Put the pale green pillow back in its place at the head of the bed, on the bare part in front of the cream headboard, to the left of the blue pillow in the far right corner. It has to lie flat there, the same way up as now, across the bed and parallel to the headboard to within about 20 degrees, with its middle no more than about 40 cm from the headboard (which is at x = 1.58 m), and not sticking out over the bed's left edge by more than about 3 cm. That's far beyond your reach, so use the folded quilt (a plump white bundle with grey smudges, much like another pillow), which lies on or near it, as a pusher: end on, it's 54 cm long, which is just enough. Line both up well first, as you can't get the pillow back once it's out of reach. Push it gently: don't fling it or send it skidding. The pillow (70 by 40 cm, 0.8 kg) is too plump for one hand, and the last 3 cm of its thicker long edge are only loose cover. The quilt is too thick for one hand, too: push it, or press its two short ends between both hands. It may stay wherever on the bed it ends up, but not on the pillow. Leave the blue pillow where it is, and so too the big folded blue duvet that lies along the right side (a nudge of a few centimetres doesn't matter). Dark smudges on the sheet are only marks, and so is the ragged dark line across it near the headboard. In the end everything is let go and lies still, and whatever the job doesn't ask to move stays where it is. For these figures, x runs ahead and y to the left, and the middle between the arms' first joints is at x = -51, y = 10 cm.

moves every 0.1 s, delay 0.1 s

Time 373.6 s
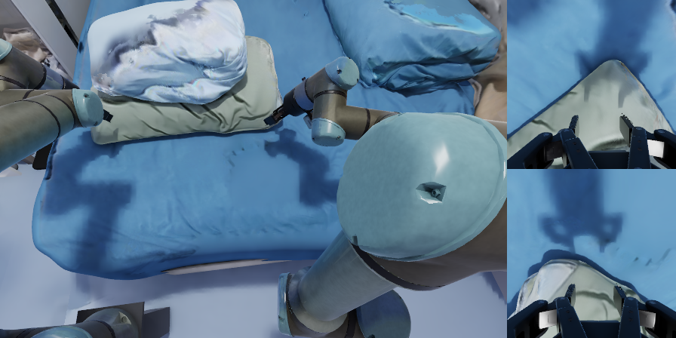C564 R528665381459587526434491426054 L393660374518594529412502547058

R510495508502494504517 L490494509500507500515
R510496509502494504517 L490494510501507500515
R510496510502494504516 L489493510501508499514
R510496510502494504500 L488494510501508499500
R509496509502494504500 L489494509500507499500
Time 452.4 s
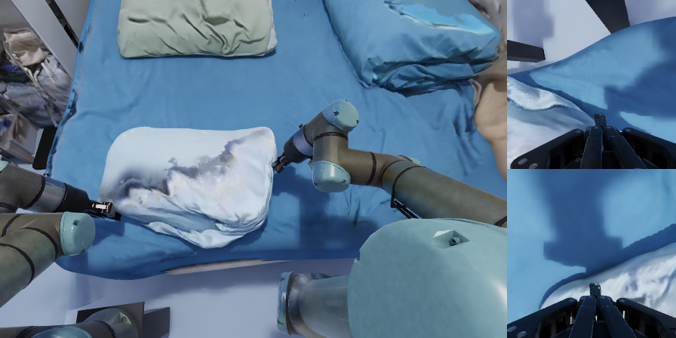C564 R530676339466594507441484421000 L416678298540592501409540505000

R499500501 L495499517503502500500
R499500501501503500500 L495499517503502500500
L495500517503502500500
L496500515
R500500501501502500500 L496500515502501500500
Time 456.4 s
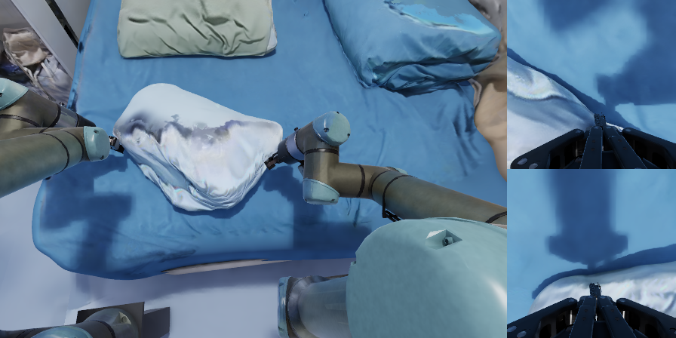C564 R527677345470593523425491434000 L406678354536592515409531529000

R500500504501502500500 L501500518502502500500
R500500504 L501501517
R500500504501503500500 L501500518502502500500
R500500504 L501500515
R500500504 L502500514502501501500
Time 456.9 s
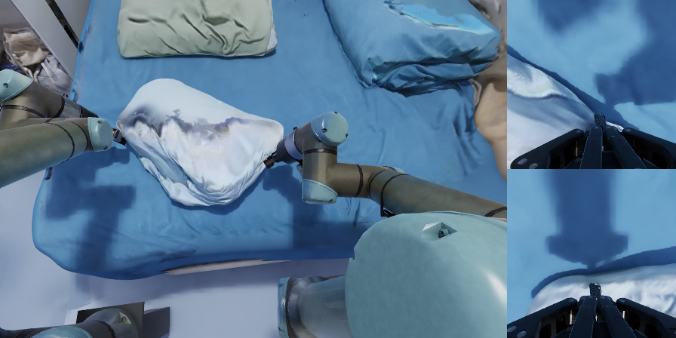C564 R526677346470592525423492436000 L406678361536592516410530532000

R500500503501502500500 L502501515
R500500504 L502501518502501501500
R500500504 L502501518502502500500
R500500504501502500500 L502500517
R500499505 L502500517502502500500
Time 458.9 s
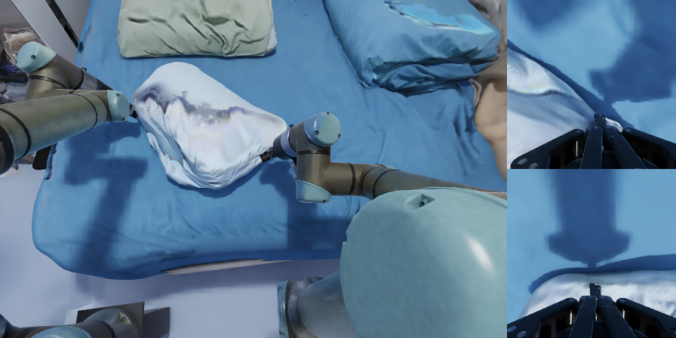C564 R525677351473591531417495444000 L410678389535591523412524542000

R500500505501502500500 L505502516502501500500
R500499505 L505501516502502500500
R500499505501502500500 L505501514
R500499505502502500500 L505501514501502501500
R501500505 L505502514
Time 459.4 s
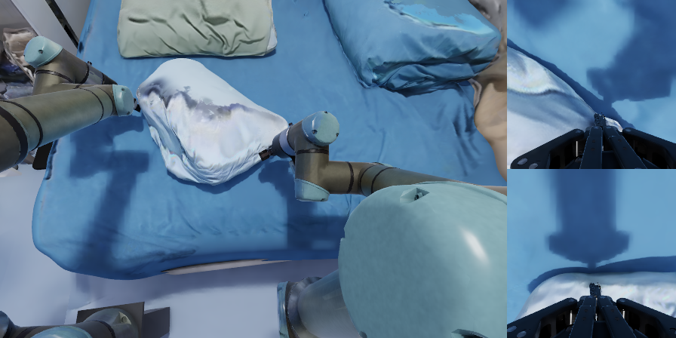C564 R525677353474591532416495446000 L411678396535590525413522544000

R501500505501502500500 L506502516501502501500
R501500504501502500500 L506502516
R501499505 L507502516502502500500
R500500505501502500500 L506502516
R500500505501503500500 L506502516502501500500
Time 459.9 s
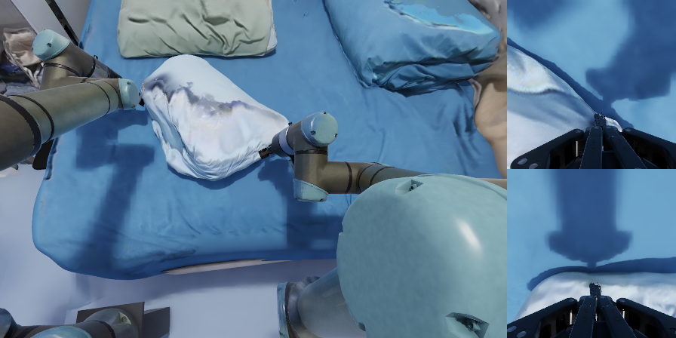C564 R525677355475590534415496448000 L413678403535590526414520546000

R500500504 L506501513
R501499504 L506501513501501501500
R501500504501502500500 L507502514501502501500
R501500505 L507502516502502501500
R501500505 L507502515
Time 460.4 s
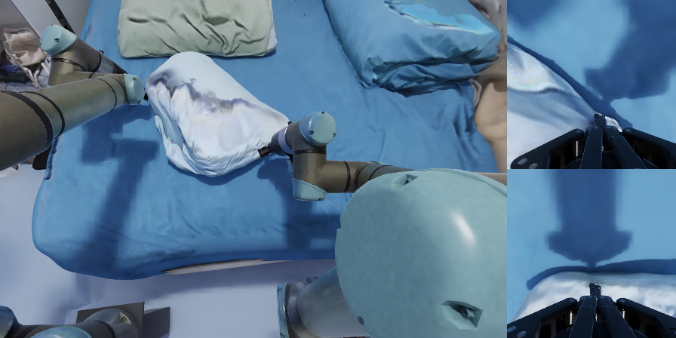C564 R525677356475590536413496450000 L416678410535590528414518548000

R501499505501502500500 L508502515502501500500
R501499505 L508502515
R501499505501503500500 L508502515502502500500
R500499505 L507502513
R500499505501502500500 L507502513501502501500
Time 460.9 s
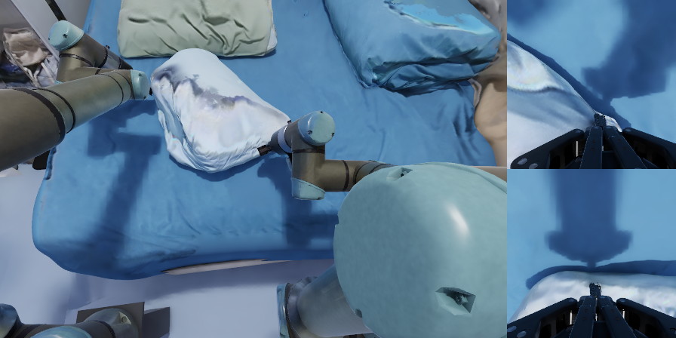C564 R525677357476590537412496452000 L418678417535589530415517550000

R501499505502502500500 L508502513
R501499505502502500500 L509503515501502501500
R501500505501502500500 L509503515
R501500505501502500500 L509503515502502500500
R501500506 L509503514
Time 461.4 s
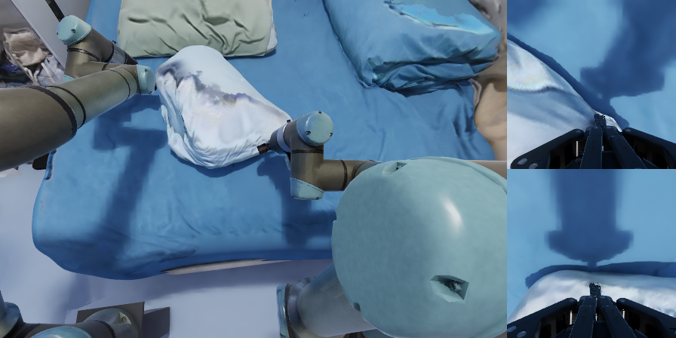C564 R525677359477589539411497454000 L421678423535589531416515553000

R501499505501503500500 L509502514502502500500
R501500504 L508502512
R501499504501502500500 L508503512
R501499505502502500500 L509503513501501501500
R502499505 L510503514
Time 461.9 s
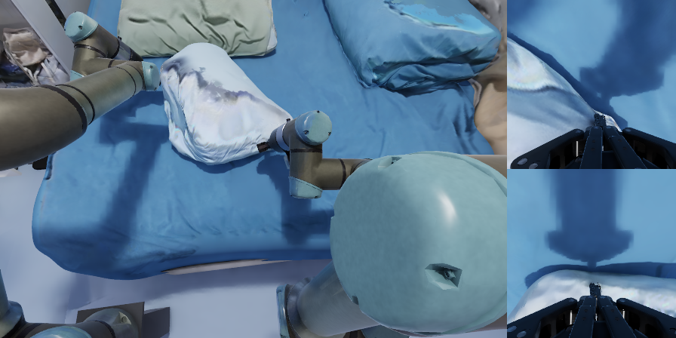C564 R525677361478589540410497457000 L424678429535588532417513554000

R502500505 L510502514502502501500
R502500505501502500500 L510503514
R502499506 L510503514502502500500
R502499506501503500500 L511503514
R501499505 L509502511
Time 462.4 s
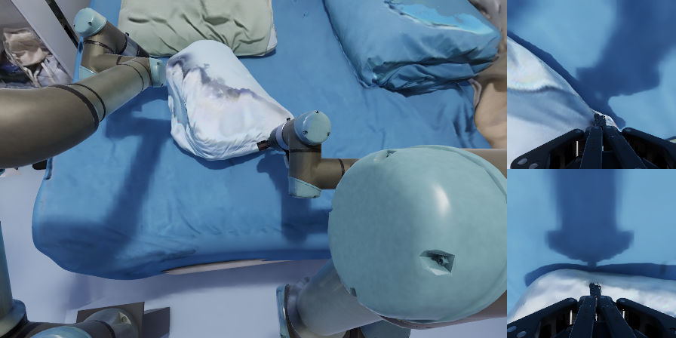C564 R525677362479589542409498459000 L428678436535587534418511556000

R501500505501502500500 L510502511501501500500
R501499505502502500500 L510503511501502501500
R502499505502503500500 L512503514
R502499505 L512503513501502501500
R501500504 L512503513
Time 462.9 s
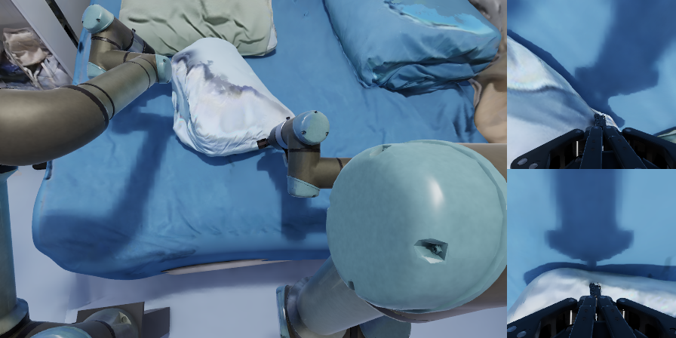C564 R526677364480588543408499461000 L432678441535587535419509558000

R501499505501502500500 L511503513502502500500
R501499505 L511503513
R502499505501502500500 L510503511501502500500
R502499504501502500500 L510502510
R502499504 L510503508501501501500
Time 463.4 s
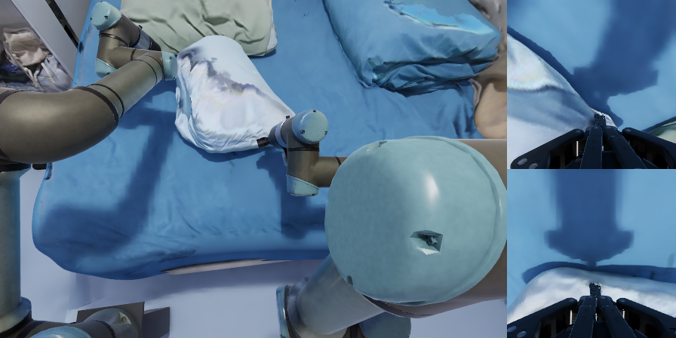C564 R526677365481588544407499463000 L436678447536586536420507560000

R502499504 L509503508
R501499504501502500500 L509503507501501500500
R501499504 L508503507
R501499504 L508502506501501500500
R502499503 L507503505
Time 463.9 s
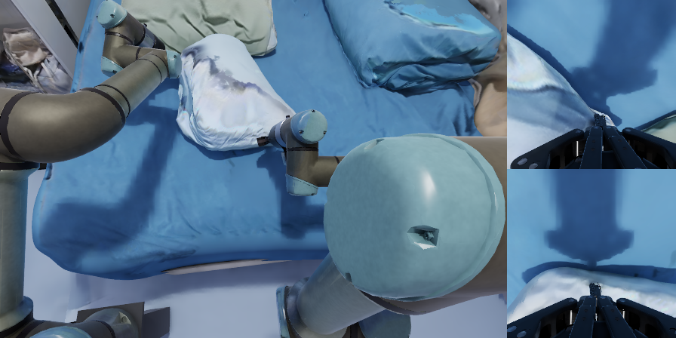C564 R526677366482588545406499465000 L439678451535586538421506561000

R502500503 L507503505
R502500503501501500500 L507503504
R501499503 L506503504500501500500
R501499502 L506503503
R501499502 L506503503
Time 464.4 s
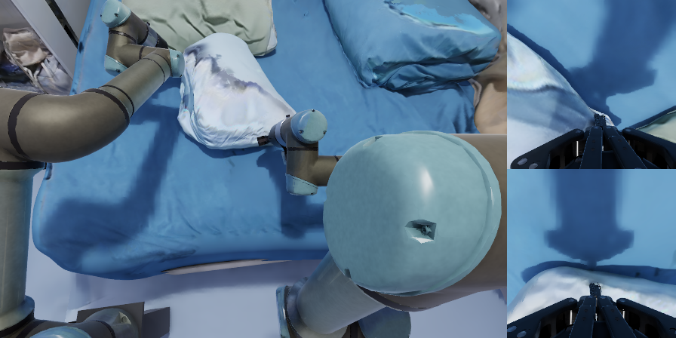C564 R527677367483587545406499466000 L440678453535585538421505561000

R501499502501501500500 L505502502
R501499503 L505502502
R501499502 L505502502500501500500
L505503502
R500500501 L504503502
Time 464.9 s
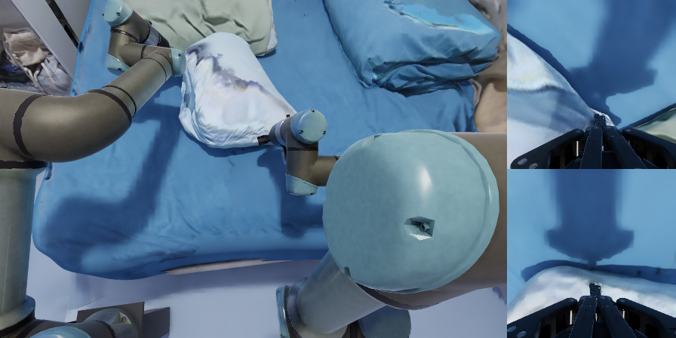C564 R527677367483587546406499466000 L442678454535585538422505562000

R500500501500501500500 L504502502
L504502502
L504502502
R500500501 L504502502501501500500
L504502502
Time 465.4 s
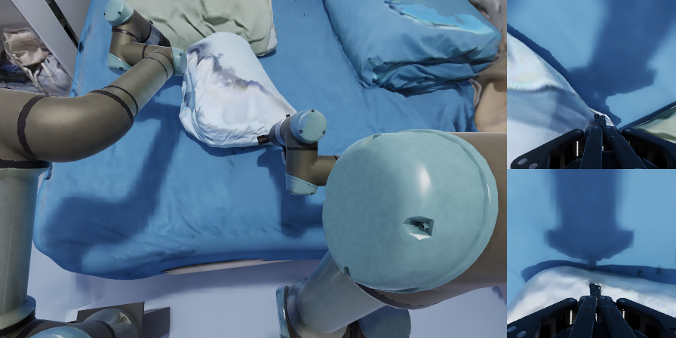C564 R527677368483587546406499467000 L442678455536585538422505562000

L504502502
R501500501 L505503501
R501500501501501500500 L504502501
L504502500
L503503500
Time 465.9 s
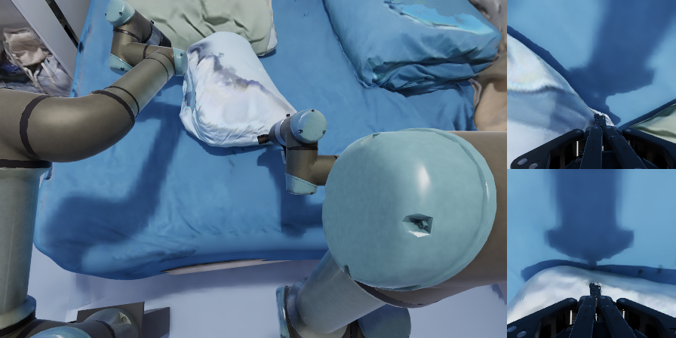C564 R527677368484587547405500468000 L443678456536585539422504563000

L503503500
L503503500
L503502499
L502502499
L502502499
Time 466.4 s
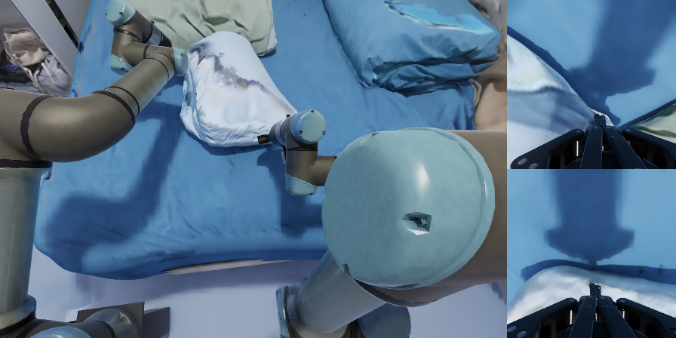C564 R527677368484587547405500468000 L443678456536585539422504563000

L502501499
L502501499
L502501499
L502501500
L502501500
L502501500
L502501499
L502501499
L501501499
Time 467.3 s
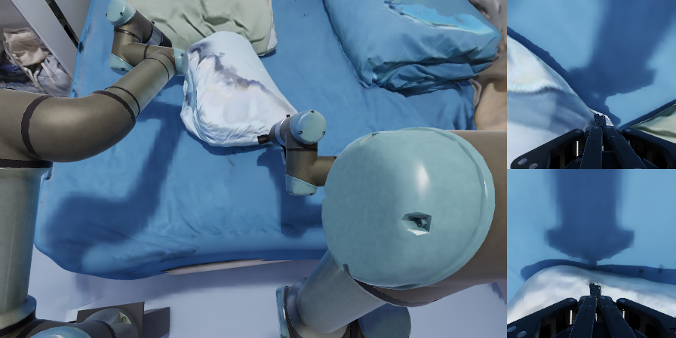C564 R527677368484587547405500468000 L443678456536585539422504563000

hold
hold
hold
hold
hold
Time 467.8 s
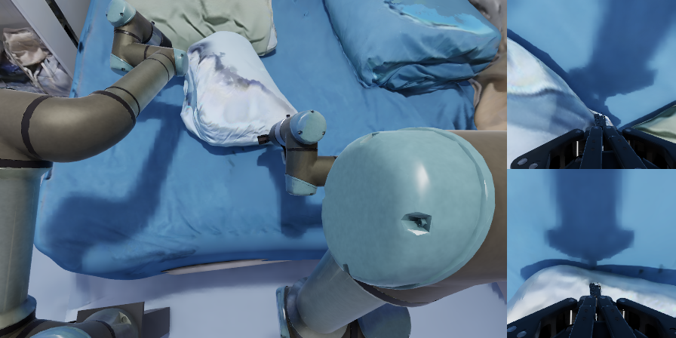C564 R527677368484587547405500468000 L443679456536585539422504563000

hold
hold
L495500499
L489500499
L484499499
L486498500
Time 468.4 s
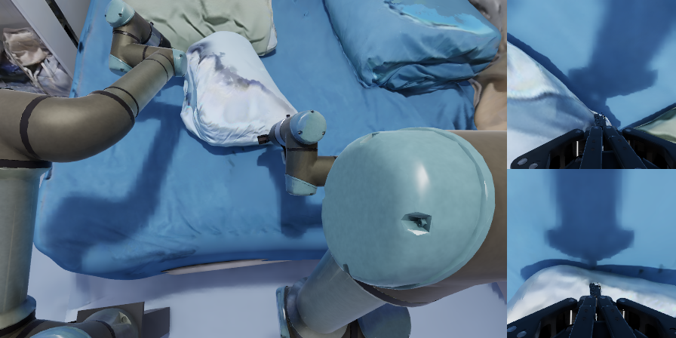C564 R527677368484587547405500468000 L442679456536585538423504563000

L487497497
L486496495
L483494494
L487495496
L490494493501498500500
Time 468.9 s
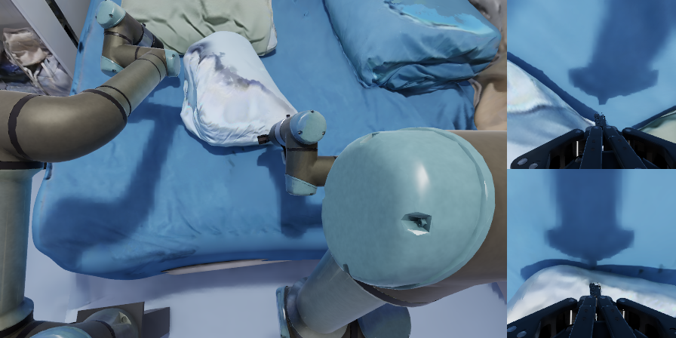C564 R527677368484587547405500468000 L436679453536585538423505563000

L492494490
L491493487500498501500
L491493487500498501500
L492494489
L493494489
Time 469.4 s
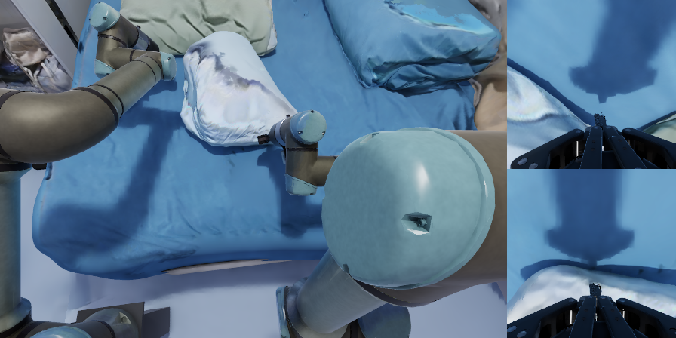C564 R527677368484587547405500468000 L433678448535586539421504561000

L494493488501498500500
L495492486
L495492485
L496493486501498501500
L495493486
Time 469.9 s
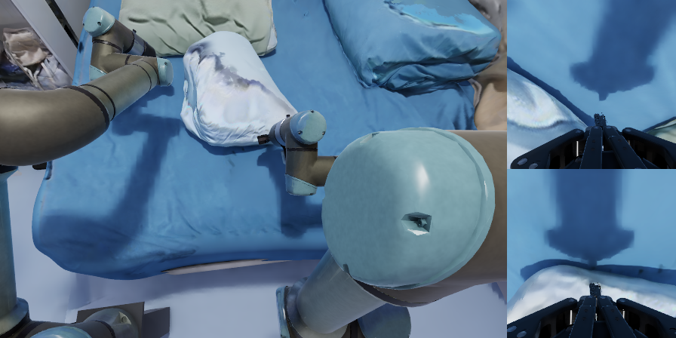C564 R527677368484587547405500468000 L431677441534585539420504560000

L495493486
L496493487500499500500
L497493487500498500500
L497493487
L498493486501498500500
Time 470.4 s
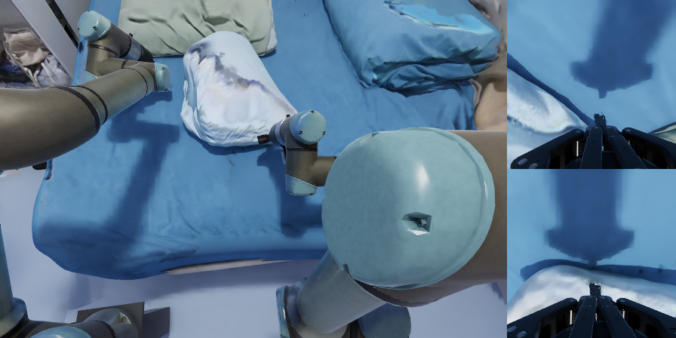C564 R527677368484587547405500468000 L430675435532586540418504558000

L498493486
L499493485501498500500
L499493485501498501500
L499493485500497501500
L498493488
